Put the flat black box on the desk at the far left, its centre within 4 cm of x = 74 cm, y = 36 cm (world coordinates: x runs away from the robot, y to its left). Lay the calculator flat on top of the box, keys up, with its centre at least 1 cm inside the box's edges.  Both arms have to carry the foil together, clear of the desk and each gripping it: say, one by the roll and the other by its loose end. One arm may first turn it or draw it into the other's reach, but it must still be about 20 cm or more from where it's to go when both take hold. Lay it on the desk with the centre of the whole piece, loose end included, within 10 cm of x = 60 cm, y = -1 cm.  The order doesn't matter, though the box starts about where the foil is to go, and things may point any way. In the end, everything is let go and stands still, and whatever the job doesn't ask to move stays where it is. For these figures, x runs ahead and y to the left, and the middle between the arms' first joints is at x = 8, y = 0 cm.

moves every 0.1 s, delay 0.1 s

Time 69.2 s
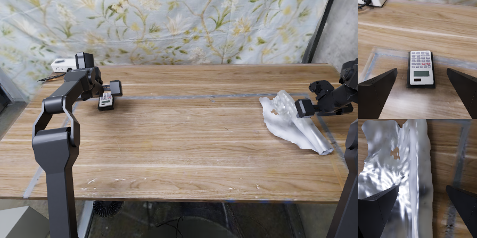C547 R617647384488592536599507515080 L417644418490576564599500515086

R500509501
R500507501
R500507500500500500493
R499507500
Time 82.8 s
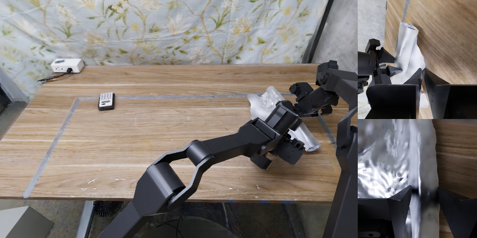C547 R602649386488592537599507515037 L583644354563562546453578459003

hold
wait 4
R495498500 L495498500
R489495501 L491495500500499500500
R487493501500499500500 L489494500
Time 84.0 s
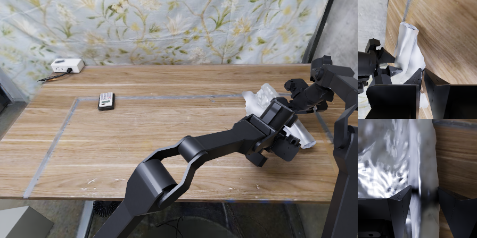C547 R596646386487592536598507517038 L577640354562563548453578458003

R488497501 L490498499
R488498501 L490498500500499500500
R487499501500499500500 L489500500499498500500
R486499502500498500500 L488500500
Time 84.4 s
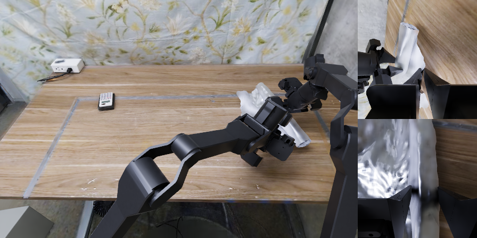C547 R591645387487592536598507519038 L573639354561563549454578457002

R487499502 L489500501500498499500
R487500501500498500500 L489500501
R487500501 L488501501500498500500
R485499502501498500500 L487500501
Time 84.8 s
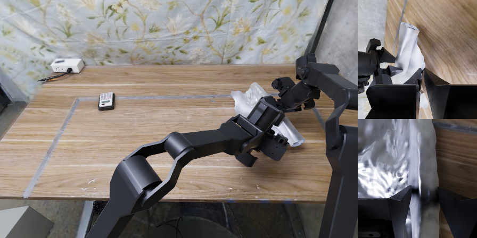C547 R586645387486592535598507521038 L568639355560562550456578456002

R487500502 L489500501500498500500
R487499502500498500500 L488500501
R486499501 L488501501500498500500
R485499502500498500500 L488499500
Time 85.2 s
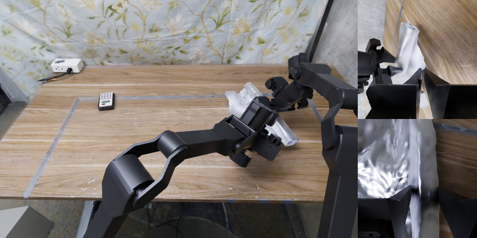C547 R580645388485592535597507523038 L563639355559562551457578455002

R487500501 L488501501500498500500
R487499502501498500500 L489500500
R486500502 L488501500500498500500
R486499501500498500500 L488501500
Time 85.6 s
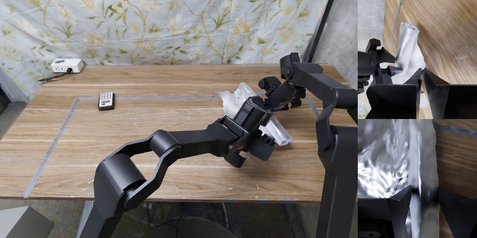C547 R575645388484592535597507525038 L558639355558563553458578454002

R487499502 L489500501
R487499502500498500500 L489500501500498500500
R486500501 L488501501
R486500501500498500500 L487501500500498500500
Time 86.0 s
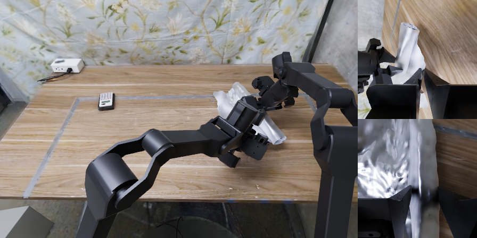C547 R569645389484592535596507527038 L554639355557562554459578453002

R487500501 L488501500
R487500502500498500500 L489500501500498500500
R486500502 L488500501
R485499502501498500500 L487502501
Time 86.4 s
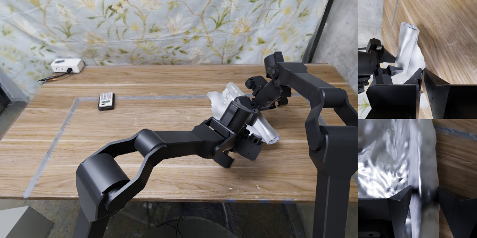C547 R564645389483592534595507530038 L549639355555562555460578452002

R487499502 L489501501500499500500
R487500501500498500500 L488500501
R485500501 L488500501500498500500
R485500502500498500500 L487500502
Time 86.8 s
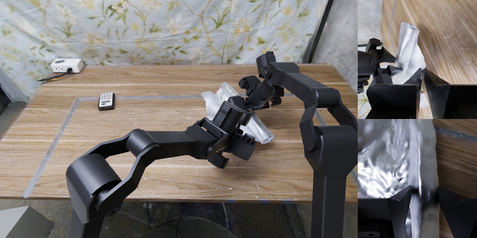C547 R558645390482592534595507531038 L544639356554562556461578451002

R487500502 L489500501500498500500
R487500501 L488501501
R486500502500498500500 L488500501500498500500
R485500502 L488501500
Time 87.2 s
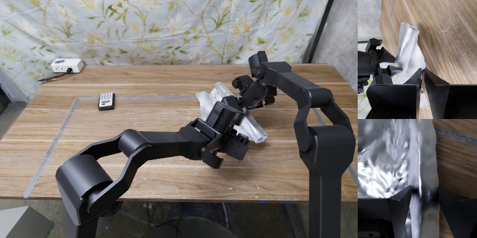C547 R553645391482592534594506534038 L539639356553563557462578450002

R487499502500498500500 L489500501500498500500
R487499501 L489500501
R486500501500498501500 L488501501500498500500
R485500502 L487501501
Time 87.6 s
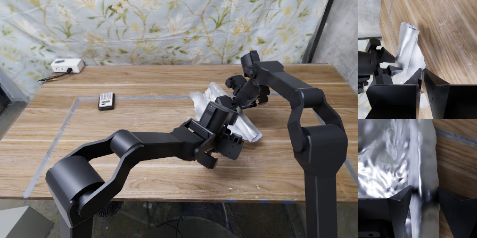C547 R547645391481592534593506536038 L535639356552563558463578449002

R486499502 L489500500
R486499502500498500500 L489500501500498500500
R486500501 L488500501
R486500501 L487501501500498500500
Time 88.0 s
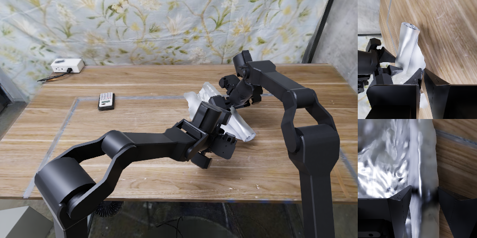C547 R541645392480592533592507538038 L530639356550563560464578448002

R486500501500498500500 L489500501
R486501502 L489502501501498500500
R486501502 L488504501
R486502501500498500500 L489504501
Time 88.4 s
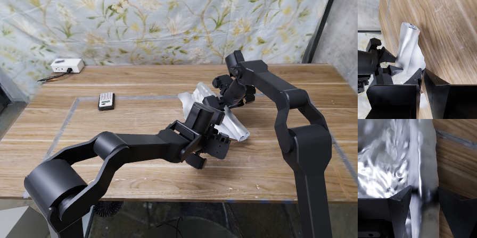C547 R536645392479592533591506540038 L525639357549562561466578448002

R489503501 L490503501500499501500
R491504501 L493505500
R492506501 L494507501500499500500
R492505501500499501500 L494507501
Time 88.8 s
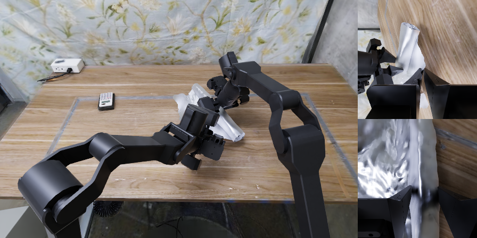C547 R532647393479592532591506541038 L522641357548562562466578448002

R494506501 L495507501
R495505501 L495506501
R495504501 L496506500500499500500
R497502500500499500500 L498503500
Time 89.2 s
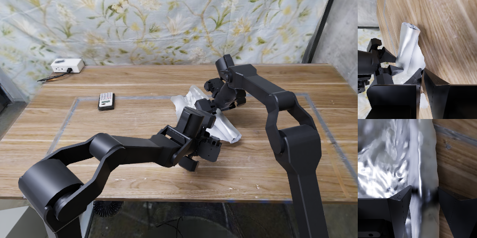C547 R530649393478592532591507542038 L520643357548562562467578448002

R497503500 L498503501
R497503501 L498505501
R497504501 L498505500
R497504500 L498504500
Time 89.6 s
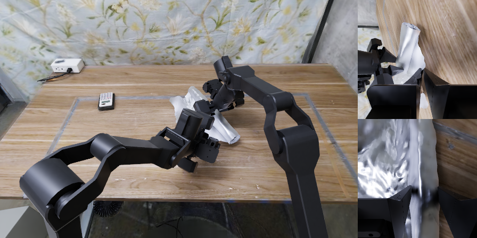C547 R529650393478592532590507542038 L519644357547562563467579447002

R497503500 L498505500
R498504500 L498505500
R498505500 L498505500500499501500
R497504500 L498504501
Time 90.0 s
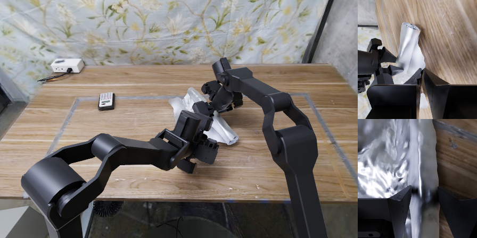C547 R528652393478592532590507543038 L518646357547562563468579447002

R497503501 L498505501
R498504500500499500500 L498505501
R498505500 L498505500
R497505500 L498505500
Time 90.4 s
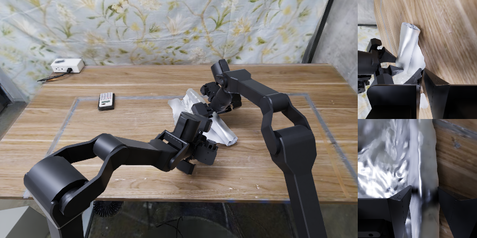C547 R527653393478592532590507543038 L517647357547562563467578447002

R498502500 L498504500
hold
hold
hold
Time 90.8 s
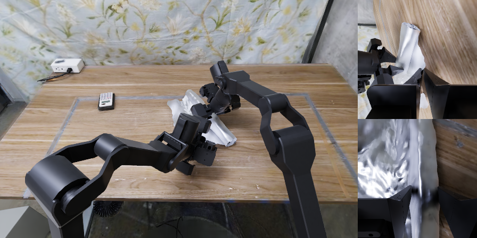C547 R526654393478592532590507543038 L517648357546562563467578447002

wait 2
R500500500500500500533 L500500500499500500533
R500499501500500500533 L500500500499500500533
R500500500500500500521 L500500500500500500522
hold
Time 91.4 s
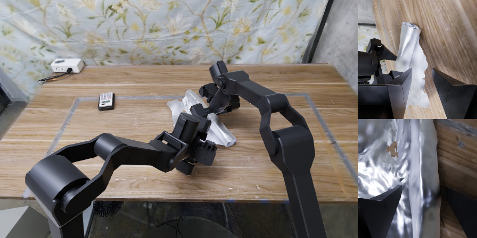C547 R526654393478592531590507544071 L517648357546562563467578447035

hold
hold
R502500501
hold
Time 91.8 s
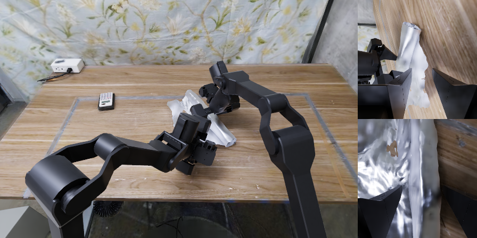C547 R526655393478592531590507543070 L517648357546562563467578447034

R501495500 L498497497500500500507
R501489498 L495494493500500500507
R502485498 L494491491500500500511
R502485498 L494491491500500499507
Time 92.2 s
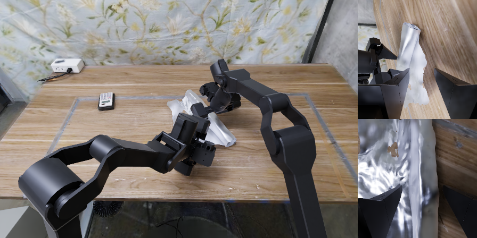C547 R526652392478592531590507543070 L515647356546562563467578447042

R502486498 L493492491500500500512
R502486498 L493492491500500500508
R503486498500500500509 L494491491500500500518
R503486498500500500509 L494491491500500500513
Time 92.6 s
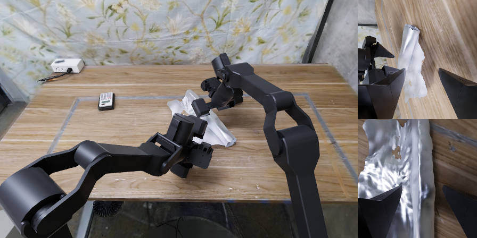C547 R527647392478592531590507543072 L513643352546562563467578447060

R503486498500500500512 L494491491500500500520
R503486498500500500506 L493492491500500500511
R502491499500500500505 L496495495500500500507
R500497500 L499499498
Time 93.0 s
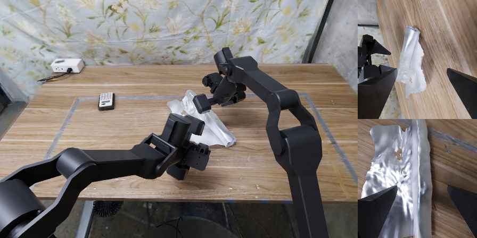C547 R528641391478592531590507544087 L511640349546562563467578447083

hold
hold
hold
hold
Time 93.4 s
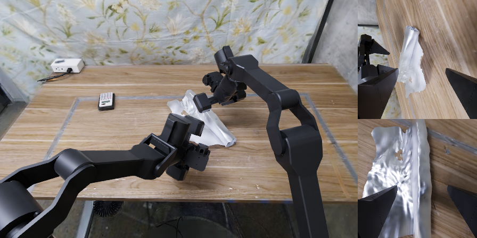C547 R528641391478592531590507544087 L510640349546562563467578447081

hold
hold
hold
hold
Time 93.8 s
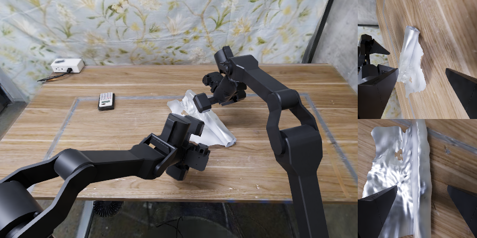C547 R528641391478592531590507544087 L510640349546562563467578447081

hold
hold
hold
hold
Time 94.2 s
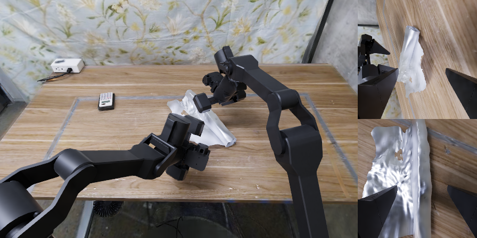C547 R528641391478592531590507544087 L510640349546562563467578447081

done
